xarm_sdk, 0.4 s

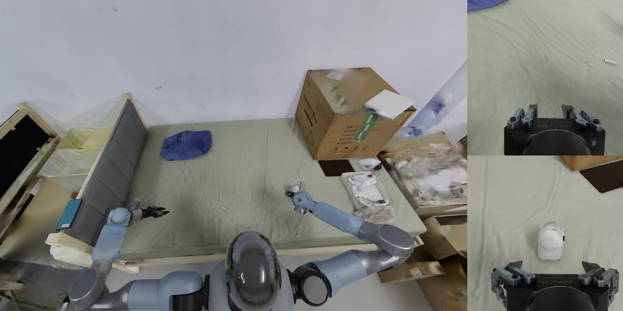R 493 -371 159, 51 -23 -83, -39 -92 1, 102. L 472 468 105, 41 -53 -75, -61 -77 21, 42. Camera -61 39 1261, 64 -2 -77, -6 -100 -2
right.set_servo_cartesian([492.7, -370.7, 159.4, 179.2, -34.1, -22.7])
right.set_gripper_position(841)
left.set_servo_cartesian([471.5, 467.7, 105.5, 164.5, -39.3, -28.6])
left.set_gripper_position(344)

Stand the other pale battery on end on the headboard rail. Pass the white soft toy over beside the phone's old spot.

right.set_servo_cartesian([492.3, -380.4, 167.0, 179.6, -35.1, -24.5])
right.set_gripper_position(850)
left.set_servo_cartesian([496.8, 346.0, 78.6, 168.1, -38.3, -49.1])
left.set_gripper_position(342)
